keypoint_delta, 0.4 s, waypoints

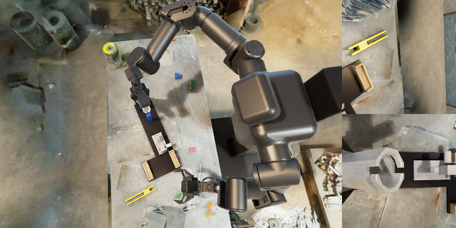R -147 1038 402, 10 97 -22, -91 0 -40, 38. L 5 1023 -14, -82 58 3, 3 0 100, 107. Camera 1220, 0 95 31, 100 0 0

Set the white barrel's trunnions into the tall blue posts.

R517509463440507542509507572
